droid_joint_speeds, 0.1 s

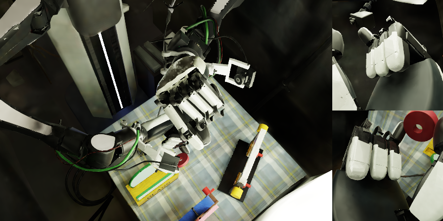R joints -4 -61 70 -118 58 -37, 482 -83 166, 45 0 -89, 36 -92 18, 43, tips 44 106 69, 46 37 75, 24 75 6, 38 73 -9, 50 73 -26. L joints -6 -80 61 -27 -32 138, 534 -95 444, 63 -62 -47, 15 -50 85, 26, tips 38 -98 72, 39 -45 74, 23 -73 11, 38 -72 -3, 48 -73 -18. Camera 631 -245 924, -34 26 -90, 61 79 0

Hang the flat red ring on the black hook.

[-0.02, -0.01, 0.34, 0.17, -0.39, -0.82, 0.79, 0.000, 0.000, 0.000, 0.000, 0.000, 0.000, 0.000, 0.000, 0.000, 0.000, 0.000, 0.000, 0.000, 0.000, 0.000, 0.00, 0.00, 0.00, 0.00, 0.00, 0.00, 0.67, 0.000, 0.000, 0.000, 0.000, 0.000, 0.000, 0.000, 0.000, 0.000, 0.000, 0.000, 0.000, 0.000, 0.000, 0.000]
